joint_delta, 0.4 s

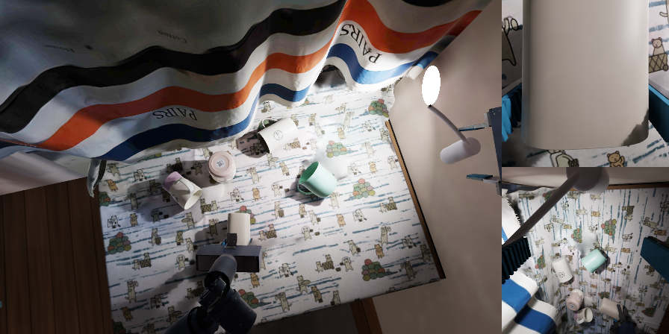R joints -87 -108 -109 108 -157 -66 -115, 380 -393 416, 29 0 -96, -96 1 -29, 91. L joints -88 -105 159 -116 20 109 -46, 320 109 54, 31 -21 -93, -23 -96 14, 70. Camera 298 76 1028, 24 -5 -97, -22 -98 0

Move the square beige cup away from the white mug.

R502500500506500504497500 L524496485510519475525459
